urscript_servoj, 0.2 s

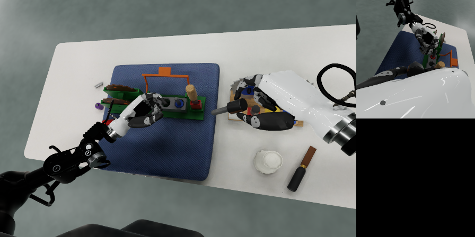R joints 57 -74 23 111 -54 9 8, 360 -152 336, -13 87 -48, 95 25 19, 25, tips -37 123 221, -31 164 205, -40 120 159, -60 125 150, -80 130 142. L joints -24 31 -25 -91 39 8 -25, 371 33 230, 4 -89 45, 99 -4 -16, 30, tips 36 122 223, 32 168 208, 41 123 159, 61 128 151, 82 135 145. Camera 228 -136 745, 22 23 -95, 14 -97 -20
servoj([1.0029, -1.2994, 0.3974, 1.9408, -0.9384, 0.1545, 0.1369]) # right
rq_move(190) # right
set_thumb([-0.037, 0.123, 0.221]) # right
set_index([-0.031, 0.164, 0.205]) # right
set_middle([-0.040, 0.120, 0.159]) # right
set_ring([-0.060, 0.125, 0.150]) # right
set_little([-0.080, 0.130, 0.142]) # right
servoj([-0.4238, 0.5485, -0.4386, -1.5818, 0.6806, 0.1416, -0.4380]) # left
rq_move(173) # left
set_thumb([0.036, 0.122, 0.223]) # left
set_index([0.032, 0.168, 0.208]) # left
set_middle([0.041, 0.123, 0.159]) # left
set_ring([0.061, 0.128, 0.151]) # left
set_little([0.082, 0.135, 0.145]) # left

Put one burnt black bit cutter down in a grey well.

servoj([0.9353, -1.2108, 0.3712, 1.9985, -0.9006, -0.0074, 0.1114]) # right
rq_move(255) # right
rq_move(160) # left
set_thumb([0.036, 0.123, 0.223]) # left
